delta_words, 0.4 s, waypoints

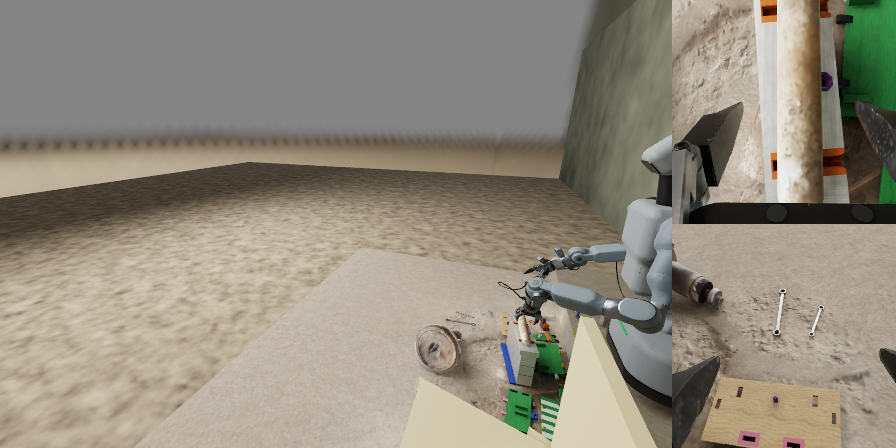R 1144 876 1863, -80 56 19, 23 0 97, 101. L 945 940 1482, 18 87 46, 93 0 -37, 73. Camera 1219, 0 28 96, 100 0 0

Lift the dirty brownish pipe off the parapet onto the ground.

L right 15 down 59 away 28 tipaway 0 close 1
